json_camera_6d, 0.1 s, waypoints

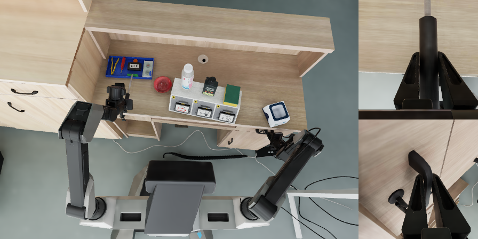R 508 82 1154, -14 -49 86, -7 87 48, 9. L -268 -90 1021, 2 -30 96, 100 5 0, 20. Camera 1018, 1 -33 -94
{"right": {"position": [0.508, 0.082, 1.154], "rotation": [0.987, -0.010, 0.159, -0.069, 0.874, 0.481], "gripper": 0.009}, "left": {"position": [-0.268, -0.090, 1.021], "rotation": [0.050, -0.954, -0.296, 0.999, 0.054, -0.005], "gripper": 0.020}}

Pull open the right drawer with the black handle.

{"right": {"position": [0.508, 0.120, 1.140], "rotation": [0.986, -0.013, 0.166, -0.070, 0.871, 0.486], "gripper": 0.000}, "left": {"position": [-0.278, -0.048, 1.006], "rotation": [0.047, -0.953, -0.300, 0.999, 0.052, -0.009], "gripper": 0.000}}
